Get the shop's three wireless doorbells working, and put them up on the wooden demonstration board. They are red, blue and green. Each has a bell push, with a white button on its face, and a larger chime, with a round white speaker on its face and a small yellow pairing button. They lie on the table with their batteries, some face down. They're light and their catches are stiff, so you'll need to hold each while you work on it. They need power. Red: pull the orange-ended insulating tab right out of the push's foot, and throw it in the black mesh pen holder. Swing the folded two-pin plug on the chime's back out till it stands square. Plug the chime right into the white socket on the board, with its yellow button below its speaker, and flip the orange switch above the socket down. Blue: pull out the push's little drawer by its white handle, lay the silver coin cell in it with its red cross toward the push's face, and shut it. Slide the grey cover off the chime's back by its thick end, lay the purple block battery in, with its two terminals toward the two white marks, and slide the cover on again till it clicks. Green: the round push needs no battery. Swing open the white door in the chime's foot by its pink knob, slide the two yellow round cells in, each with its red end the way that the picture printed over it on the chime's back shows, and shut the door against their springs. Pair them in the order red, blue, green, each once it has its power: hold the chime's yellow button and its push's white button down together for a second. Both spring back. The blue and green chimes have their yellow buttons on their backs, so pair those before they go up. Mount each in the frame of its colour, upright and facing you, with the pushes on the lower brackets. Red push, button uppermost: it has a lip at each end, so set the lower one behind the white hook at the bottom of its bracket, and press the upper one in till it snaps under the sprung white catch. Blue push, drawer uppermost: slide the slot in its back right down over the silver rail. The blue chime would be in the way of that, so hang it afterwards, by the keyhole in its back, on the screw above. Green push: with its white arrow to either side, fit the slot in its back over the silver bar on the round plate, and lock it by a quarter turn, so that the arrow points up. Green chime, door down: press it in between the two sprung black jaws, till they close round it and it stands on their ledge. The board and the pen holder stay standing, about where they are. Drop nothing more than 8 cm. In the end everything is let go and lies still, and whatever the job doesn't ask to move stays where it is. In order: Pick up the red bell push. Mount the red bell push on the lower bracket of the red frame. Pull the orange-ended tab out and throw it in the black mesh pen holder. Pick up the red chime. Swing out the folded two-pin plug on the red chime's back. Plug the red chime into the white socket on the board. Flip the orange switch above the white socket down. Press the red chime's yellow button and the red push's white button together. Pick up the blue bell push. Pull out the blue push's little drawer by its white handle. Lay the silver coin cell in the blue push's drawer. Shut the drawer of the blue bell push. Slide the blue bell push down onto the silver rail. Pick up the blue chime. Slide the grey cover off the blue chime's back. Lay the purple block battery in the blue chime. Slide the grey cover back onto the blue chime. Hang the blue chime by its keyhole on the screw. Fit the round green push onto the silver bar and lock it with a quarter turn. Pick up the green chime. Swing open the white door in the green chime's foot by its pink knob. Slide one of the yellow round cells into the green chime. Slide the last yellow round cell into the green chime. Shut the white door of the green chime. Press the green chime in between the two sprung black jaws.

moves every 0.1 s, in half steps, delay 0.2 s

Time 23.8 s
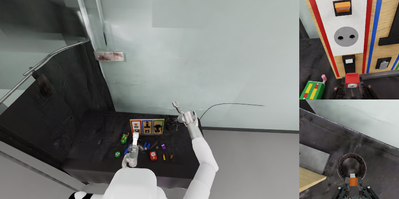C547 R559756422477584549592502539017e588703313 L478776396501539592600503498028e445753262

Re504488502 Le485504509
L500496502
hold
hold
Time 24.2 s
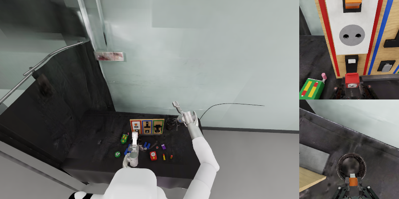C547 R559756422478584549592502539017e589702313 L477777396499539592600499502028e446753263

hold
hold
hold
hold
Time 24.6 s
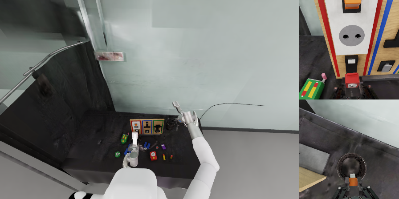C547 R559756422477584549592502539017e589702313 L477777396499539592600500502028e446753263

hold
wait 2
R494514506
R491526513
R483548521
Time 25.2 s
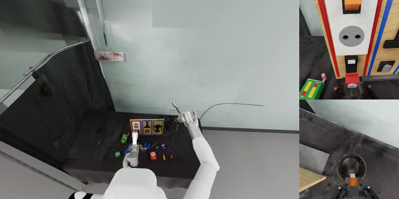C547 R559756422477584549592502539017e588702314 L477777396499539592600499502028e446753263

R480562525
R480570527
R482570527
R487554521
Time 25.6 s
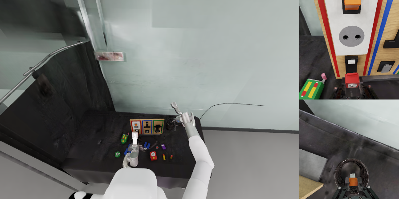C547 R556765427477584550592502539017e581703317 L477777396499539592600499502028e446753263

R489536515
R495516508
R496506502
R498500500500500498514
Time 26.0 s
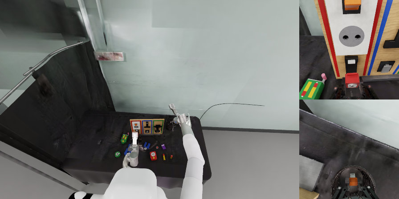C547 R554775431477584549592502539017e571704322 L477777396499539592600499502028e446753263

R498500498500500498508
R496500498500500500506
hold
R498502498
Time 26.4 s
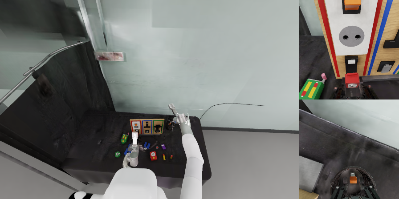C547 R554775432478584549592501539025e570704322 L477777396499539592600499502028e446753263

hold
R502484492
R505468484
R512444475
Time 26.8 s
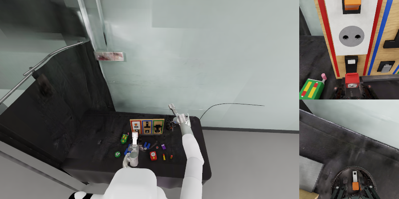C547 R554775431478584549592501539025e572704321 L477777396499539592600499502028e446753263

R516432469
R518422467
R518422465
R511452481
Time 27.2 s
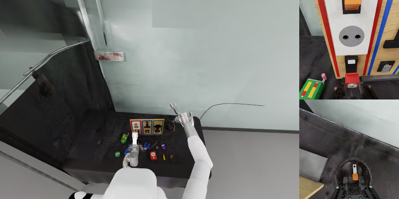C547 R556764426478585549592502538025e582703317 L477777396499539592600499502028e446753263

R504482496
hold
hold
hold
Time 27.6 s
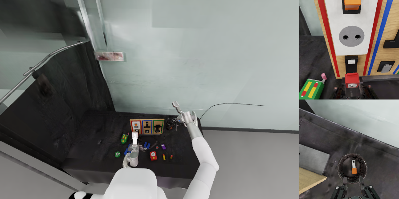C547 R558756422478584549592502539025e589702313 L477777396499539592600499502028e446753263

hold
R501486480504498502500
R499472458508496503500
R497482418515494509500
R489496388521490513500
R488518370523490511500e591524354
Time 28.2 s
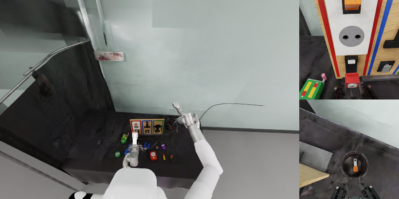C547 R557752417475581553591502540025e595704306 L477777396499539592600499502028e446753263

R486524369525490510500e581496353
R486532367523488511500
R486536367523490511500
R484538373521490509500
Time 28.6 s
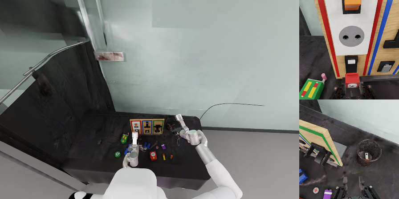C547 R554752394464567565588502547025e611707280 L477777396499539592600499502028e446753263

R484542375519490509500
R490536406512494505500
R494534432504496504500
R496516470
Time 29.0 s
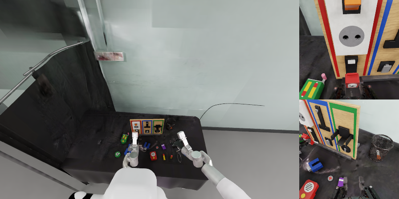C547 R551756371455551573585500553025e619695260 L477777396499539592600499502028e446753263

R499512486
R500504496
hold
hold
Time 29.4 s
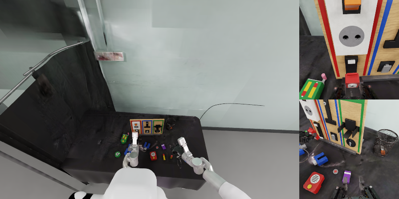C547 R550759365453549573584500554025e619691257 L477777396499539592600499502028e446753263

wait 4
L501502516
L502504528
L501502524
L501502516e470504532
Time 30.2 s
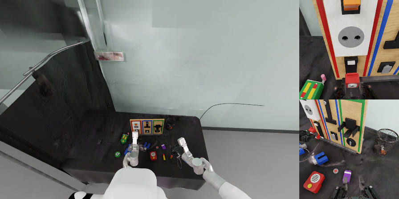C547 R550759365453549573584500554025e619691257 L478777398499539592600500502028e446753265

L501502512e460504533
L497504510498500502490
L500510506
L502510506486500499490e482498529
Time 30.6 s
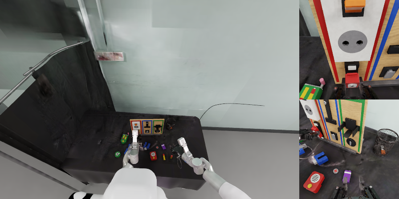C547 R550759365453549573584500554025e619691257 L477778401498539592600499502028e442753270

L500502508478500499490e481496543
L501498510480502501490
L500498508482502501490
L500500508482500499490
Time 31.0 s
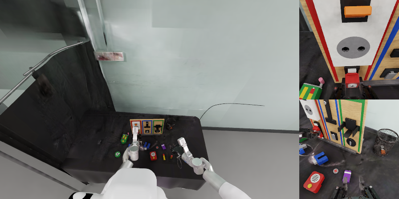C547 R550759365453549573584500554025e619691257 L478778403499548588600499502028e440752276

L500498508484500497490e490492539
L500500508488500499490e480492537
L500500508492502502490
L500500506
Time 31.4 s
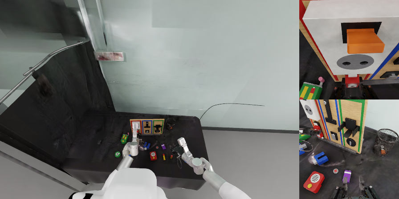C547 R550759365453549573584500554025e619691257 L477778404499559581600498503028e440751282

hold
hold
hold
L500500502500500498514
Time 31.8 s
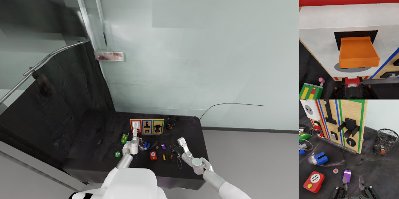C547 R550759365453549573584500554025e619691257 L477778404499561580600500502028e439751284

L500500502500500498511
L500502502500500498508
L502502500
hold
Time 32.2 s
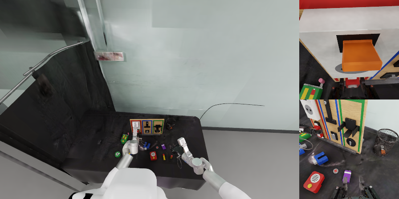C547 R550759365453549573584500554025e619691257 L477778405499560580600499502037e439751284

hold
R485496487486504495539 L499494490
R470494472471508492539 L501488482
R430504470455516485529 L500478468
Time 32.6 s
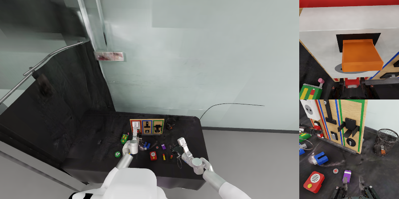C547 R550760364454552572585501553030e619692258 L478778405500561580600499502037e439751284

R402530472441522478510 L502472460e477506485
R370542474437522480500e407688642 L502482474e472502500
R362548478437522478500e371654678 L498494492
R366566478434524472500e367574709
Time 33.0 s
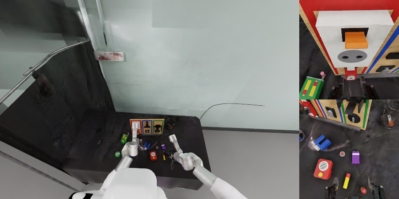C547 R540767357472579555592506538063e615705267 L478774399500561579600498502037e438752281

R362578474432522466500e363472745
R395562484450512469500e390438701 Le479496515
R452542505474506470500e420438631 Le475496518
R491512519495502484500 L496496504
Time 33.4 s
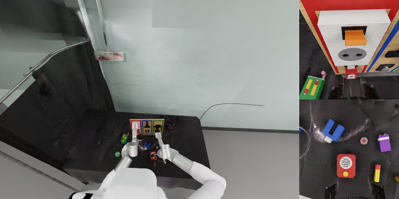C547 R519780352487596524598508520063e598718294 L478774398500561579600498502037e436752282

R500502508
hold
hold
hold
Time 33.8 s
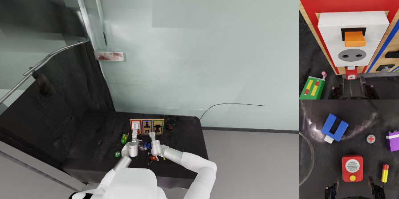C547 R515783353497599517598500518063e589711309 L478773398500560580600498502037e433751283

hold
hold
hold
hold
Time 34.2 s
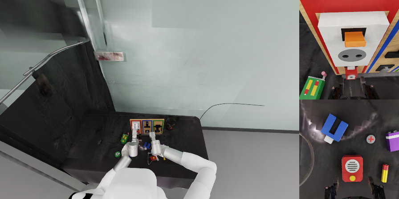C547 R515783353497599517598500518063e589711309 L478773398500561580600498502037e433751284

hold
R498518504
R497536508
R498550504
R498552502e491496509
R500538500e495488512
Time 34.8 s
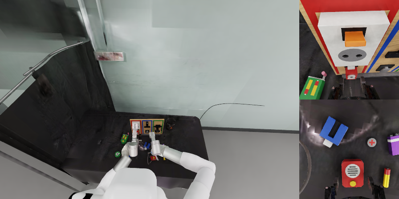C547 R515787355497598518598500517063e588712309 L478773398500561580600498502037e433751284

R504520506
R500508504502500500473
R500504500502500500473
R500502498500500500481
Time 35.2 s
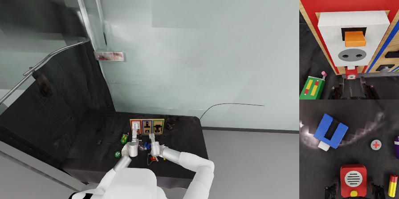C547 R515794356497598517598500517060e587712310 L478773398500561580600498502037e433751284

R500502496500500500488
R500502496500500500487
R500502496500500500487
R500488498
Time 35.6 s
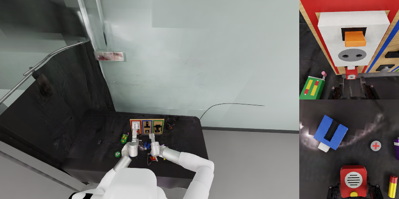C547 R515794356497598518599500517050e587712310 L478773398500561580600498502037e433751284

R500474498
R498450504e509464511
R498434508e511452515
R503454510
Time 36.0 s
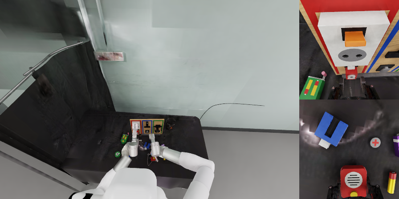C547 R515791354497599517599500517050e587710310 L478773398500561580600498502037e433751284

R500482508
hold
R500496502
R500496502
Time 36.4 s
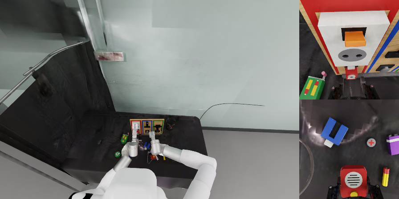C547 R515784355497598518599500517050e588705312 L478773398500561580600498502037e433751284

R500496502
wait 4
R496472500500490506490 L503488482492512504500
R494444498499480510490 L508474463487522509500
R484410503506456526490 L509454451479542511500
R478394501510436539490 L515452443473560514500e419472559
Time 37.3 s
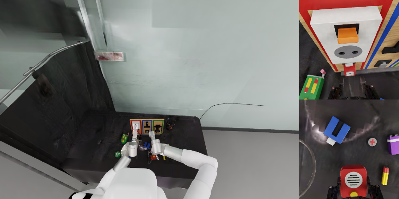C547 R514781355494598517597502522050e591704311 L479773396503564577600501496037e430750285

R484398499517432543490e567474442 L509440449477566513500e352428607
R484410499521432543490e555486443 L503440452481570515500e314366640
R481414491529430544490 L503436446483578513500e318322633
R481410487535424550490e550470441 L491434448485580513500e350300609
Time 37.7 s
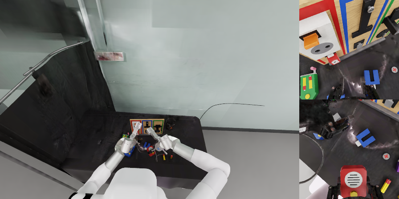C547 R509762355462591516577521561050e601698303 L485765383527578557590501457037e415742295

R481408479543418553490e550466439 L486434463493572508500
R484404475554412557490e544470441 L503436456492574500500
R494424468549424545490e533480452 L511434443490582493500e454344533
R506452468538442530490e522490465 L512426433489592489500e466342530
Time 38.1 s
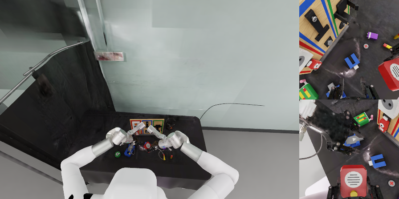C547 R503749356434574516547524585050e607695296 L488755373546583530558498418037e391713314

R513486483517474511490 L508418429493598484500e479362523
R506500498 L505414424495600480500e493390520
R502504498 L500430436497582484500e503426516
L497452454499558490500e509456513
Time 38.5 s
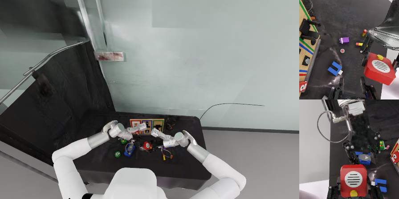C547 R503740352419558507515510598050e611693291 L494744363563578503517490402037e387695318

R500504498 L501478486500522496500
L504496498
L502500500
L502500498
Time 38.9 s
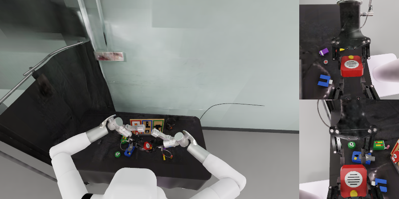C547 R503740352419558507515510598050e611693291 L494736356565573481485489402037e387687320

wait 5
L512516495
L523532491502500500500
L521530489
R492488498 L517520487
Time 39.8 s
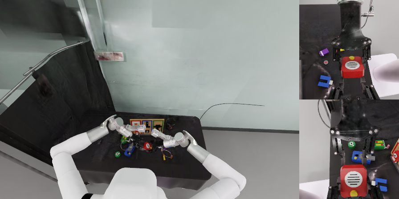C547 R504741352420559507516510598050e611693291 L496737356565574482485489402037e388687321

R488480499 L513512487500502498472
R486478499502498506490 L511510485498504498472
R484476495502496506490 L507508490498502500480
R482476493502494506490 L504506496500500500495
